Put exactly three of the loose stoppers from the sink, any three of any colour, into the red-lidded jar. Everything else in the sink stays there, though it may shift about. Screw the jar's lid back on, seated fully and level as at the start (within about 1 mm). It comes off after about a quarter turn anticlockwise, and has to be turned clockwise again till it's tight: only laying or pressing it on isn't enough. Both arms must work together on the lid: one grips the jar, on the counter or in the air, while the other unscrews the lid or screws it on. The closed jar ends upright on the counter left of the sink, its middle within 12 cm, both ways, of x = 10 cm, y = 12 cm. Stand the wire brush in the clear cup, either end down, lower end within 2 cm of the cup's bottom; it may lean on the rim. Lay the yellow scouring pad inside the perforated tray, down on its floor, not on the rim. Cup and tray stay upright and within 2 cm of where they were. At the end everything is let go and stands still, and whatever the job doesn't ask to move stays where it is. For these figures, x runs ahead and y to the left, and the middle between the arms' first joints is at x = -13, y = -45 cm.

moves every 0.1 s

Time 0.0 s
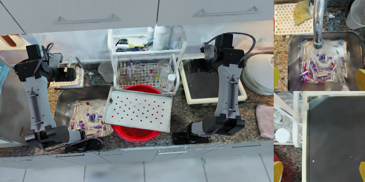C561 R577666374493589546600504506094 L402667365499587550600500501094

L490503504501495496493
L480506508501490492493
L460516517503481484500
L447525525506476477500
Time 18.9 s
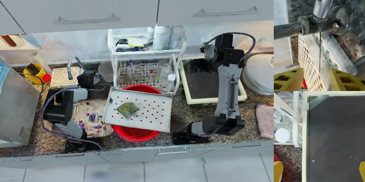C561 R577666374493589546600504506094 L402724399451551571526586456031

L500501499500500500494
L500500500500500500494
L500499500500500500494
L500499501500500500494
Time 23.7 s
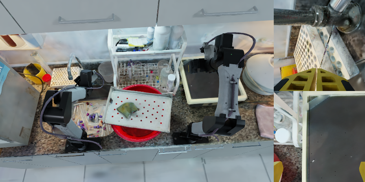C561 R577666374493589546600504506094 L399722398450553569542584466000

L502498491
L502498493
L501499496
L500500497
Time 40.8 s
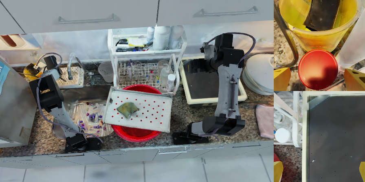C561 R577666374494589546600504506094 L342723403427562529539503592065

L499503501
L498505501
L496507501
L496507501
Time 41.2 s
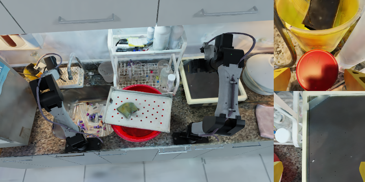C561 R577666374494589546600504506094 L341725403428562530540503592065

L496506502
L496506502
L496506502
L496506502
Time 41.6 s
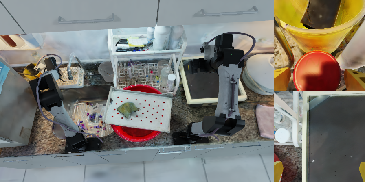C561 R577666374494589546600504506094 L340727404428562529540503592065

L496505502
L497505502
L498503501
hold
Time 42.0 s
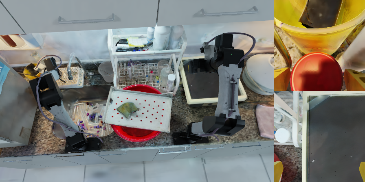C561 R577666374494589546600504506094 L339729404428562529540503592065

hold
hold
L500500500499500500475
L500500500499500500475
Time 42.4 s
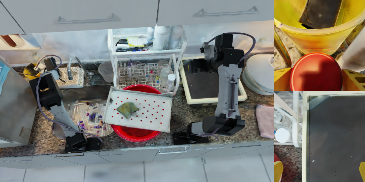C561 R577666374494589546600504506094 L339729404428562530540503592058

L500500500499500500484
L500500499499500500484
L500500499499500500484
hold
hold
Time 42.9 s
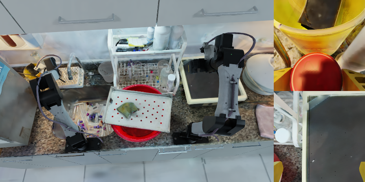C561 R577666374494589546600504506094 L339729404428562529540503592057

hold
hold
R500500500500500500486 L505495497501500501490
R500500500500500500486 L510491495501501501490
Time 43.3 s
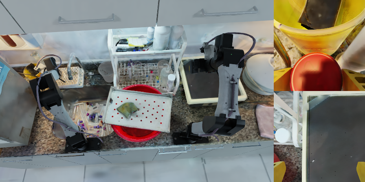C561 R577666374494589546600504506084 L339729404428562529540503592057

R500500500500500500493 L512483491502501504490
L512476486503500507490
L508454491507499511490
L502433499512499513490
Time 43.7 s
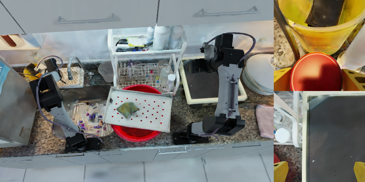C561 R577666374494589546600504506081 L340724402425558531540503592057

L506435492509499509490
L513448480504499503490
L519460473
L521466472501500501490
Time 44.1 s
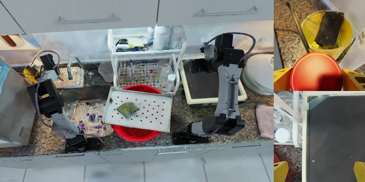C561 R577666374494589546600504506081 L342709398423555532539502592057

R484502500502495504500 L517469470501501501490
R468503500505489508500 L512469467501501500490
R439506498508478515500 L517466456500507497490
R417507495511470521500 L524464447499514493490
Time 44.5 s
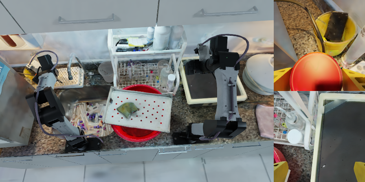C561 R570668375485586548598508515081 L346702390424557532541504591057

R409507492511467524500 L541465441499523490490
R410508489509466525500 L557469442500530488490
R414508486507466525500 L575477451502535490490
R417508482506466524500 L583482459505537492490
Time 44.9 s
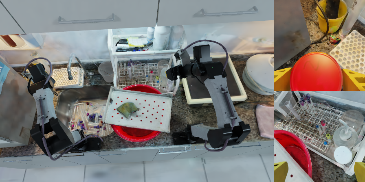C561 R539671374445569547579525556081 L364689366442566548563499577057

R420506479506466523500 L586485466508537497490
R422505476506465523500 L587486470511536500490
R425504474507465521500 L587490478514537500490
R427506472508465520500 L585495484515538498490
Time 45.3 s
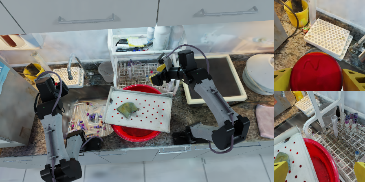C561 R513671370417547531547528584081 L390681357464556575587492548057

R429509471509466519500 L581499488514538496490
R432514469509467517500 L578502489512538494490
R435517466509468516500 L575501488512537493490
R437519465510469515500 L574502488511537492490
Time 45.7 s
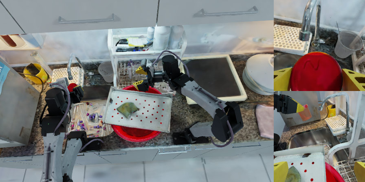C561 R489672363403523506509514599081 L414678354500543590598484508057

R442524465511473514500 L573500486511537491490
R446528466511476513500 L571500484510537490490
R458529470507481510500 L566501481508534490490
R467529476504486506500 L562502479506533490490
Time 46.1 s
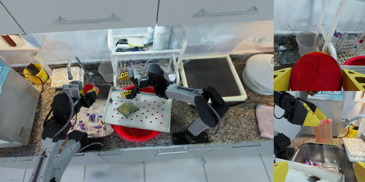C561 R472677354401505484484494599081 L437676352537529588592479468057

R479523482502491504500 L549504481504527491490
R485518485501493503500 L539505483502522493490
R492514490499496500500 L529506485501516494490
R496512492497497498500 L523506487500513495490
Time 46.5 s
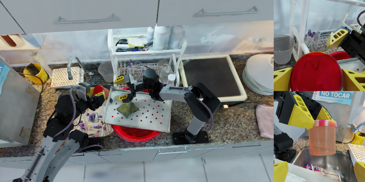C561 R467680351402501479479489597081 L448675348556523579582476448057

R498509494497498498500 L514507491499508496490
R498509494497498498500 L509507493499505497490
R499509495497498498500 L506507495499504497490
R499509495497498498500 L505507496499503498490
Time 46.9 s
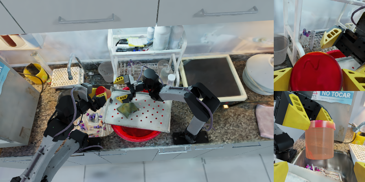C561 R467680351402501478478490597081 L450675348559523577580475446057

R499508496 L504506496499503498490
R499505497 L504506496500503498490
R500502498 L503504496500503498490
L502502497
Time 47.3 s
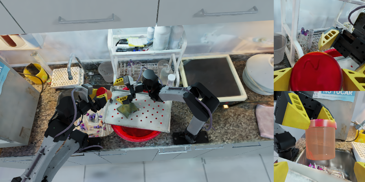C561 R467682350403502477477492597081 L451676347561522576579474444057

L502500498
L501500500
hold
hold
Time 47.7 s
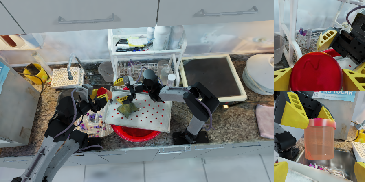C561 R467682350403502477477493597081 L451676347562522575578473443057

hold
R490499497
R479498494
R470498494
R466493499502503502500
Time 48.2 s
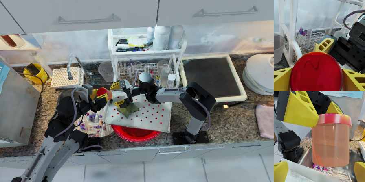C561 R461685345404503473473494596081 L451676347562521575578473443057

R468488504503504503500
R470487506502504503500
R479487508502504503500
R487487509502504502500
